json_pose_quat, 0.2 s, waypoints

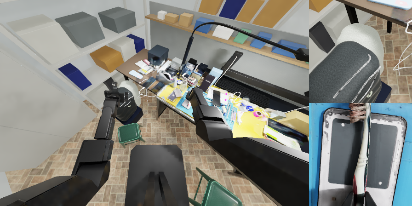R 623 -295 25, 21 -15 -97, -52 -85 1, 10. L 602 283 162, 84 12 -52, 3 -98 -17, 99. Base. Camera 220 27 675, 50 -1 -87, 0 -100 0
{"right": {"position": [0.623, -0.295, 0.025], "rotation": [0.042, 0.955, -0.267, 0.124], "gripper": 0.010}, "left": {"position": [0.602, 0.283, 0.162], "rotation": [0.083, -0.873, 0.030, -0.480], "gripper": 0.099}, "base": [0.000, 0.000, 0.000]}

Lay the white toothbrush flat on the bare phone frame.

{"right": {"position": [0.623, -0.293, 0.025], "rotation": [0.038, 0.954, -0.269, 0.123], "gripper": 0.003}}
